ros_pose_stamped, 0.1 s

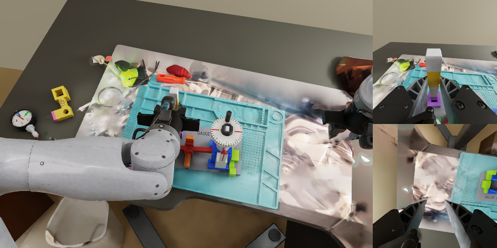R 437 -269 169, 2 0 -100, -6 100 0, 36. L 469 132 158, 87 3 -50, 3 -100 0, 20. Camera 83 40 790, 47 7 -88, 16 -99 0
right_pose: {position: {x: 0.4369, y: -0.2688, z: 0.1693}, orientation: {x: -0.031, y: 0.999, z: 0.000, w: 0.012}}
right_gripper: {position: 0.0365}
left_pose: {position: {x: 0.4692, y: 0.1319, z: 0.1575}, orientation: {x: -0.866, y: -0.015, z: -0.500, w: 0.010}}
left_gripper: {position: 0.0201}

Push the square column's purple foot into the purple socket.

right_pose: {position: {x: 0.4367, y: -0.2685, z: 0.1692}, orientation: {x: -0.031, y: 0.999, z: 0.000, w: 0.012}}
right_gripper: {position: 0.0377}
left_pose: {position: {x: 0.4681, y: 0.1319, z: 0.1518}, orientation: {x: -0.866, y: -0.014, z: -0.500, w: 0.010}}
left_gripper: {position: 0.0000}
